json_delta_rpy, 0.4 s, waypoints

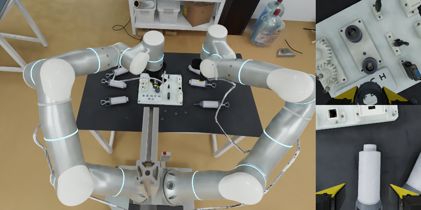R 672 -268 92, -1 0 -100, 99 -13 -1, 57. L 575 35 115, 0 0 -100, -49 -87 0, 32. Camera -95 20 1034, 49 0 -87, 4 -100 3

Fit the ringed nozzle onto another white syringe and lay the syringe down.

{"right": {"position": {"x": 0.6, "y": 0.0, "z": 0.4}, "grip": 0.69}, "left": {"position": {"x": -145.5, "y": 16.8, "z": -5.1}, "rotation": {"roll": -0.1, "pitch": -0.3, "yaw": -0.3}, "grip": 0.23}}
